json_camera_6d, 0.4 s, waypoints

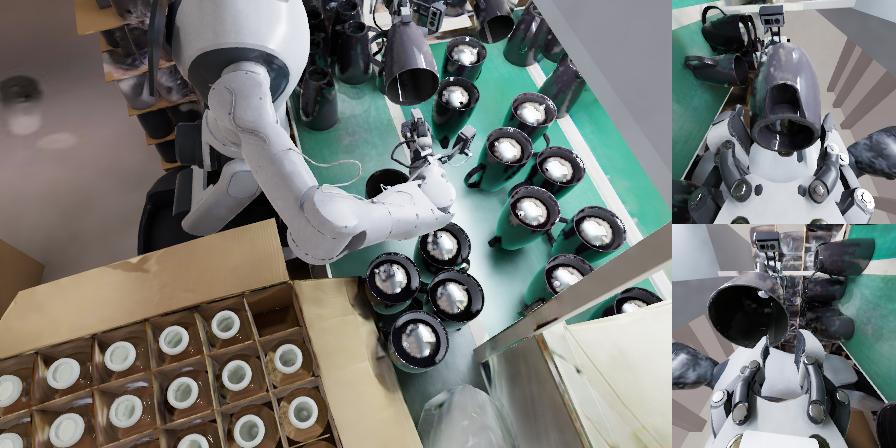R 190 -261 1051, -8 -89 45, 1 45 89, 35. L 176 -471 1096, 7 90 -43, 0 -43 -90, 91. Camera 1147, 0 -45 -89
{"right": {"position": [0.190, -0.261, 1.051], "rotation": [0.997, -0.076, 0.028, 0.009, 0.453, 0.891], "gripper": 0.035}, "left": {"position": [0.176, -0.471, 1.096], "rotation": [0.998, -0.061, 0.029, 0.000, -0.434, -0.901], "gripper": 0.091}}

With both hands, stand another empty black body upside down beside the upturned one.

{"right": {"position": [0.184, -0.316, 1.080], "rotation": [0.997, -0.068, 0.040, -0.005, 0.448, 0.894], "gripper": 0.036}, "left": {"position": [0.177, -0.471, 1.091], "rotation": [0.997, -0.065, 0.035, 0.002, -0.452, -0.892], "gripper": 0.051}}
